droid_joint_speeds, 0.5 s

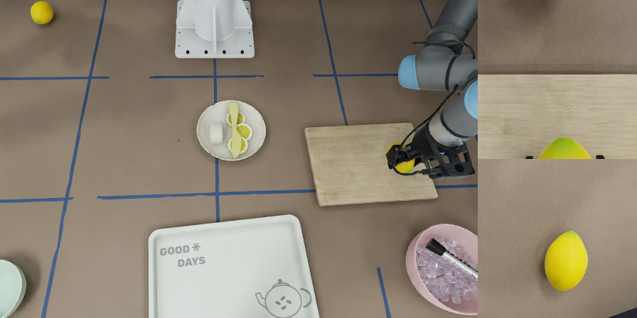R joints -37 -130 143 -82 88 124, -76 -528 131, -21 -43 -88, 2 -90 44, 87. L joints -58 -106 -88 -105 -127 -45, 559 481 78, 0 0 -100, 3 -100 0, 58. Camera 854 -1 801, -41 7 -91, 6 100 5

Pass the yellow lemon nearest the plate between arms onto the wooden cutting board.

[0.00, -0.01, 0.00, 0.01, 0.00, -0.01, 0.00, 0.02, 0.00, 0.04, -0.05, 0.01, -0.02, 0.80]
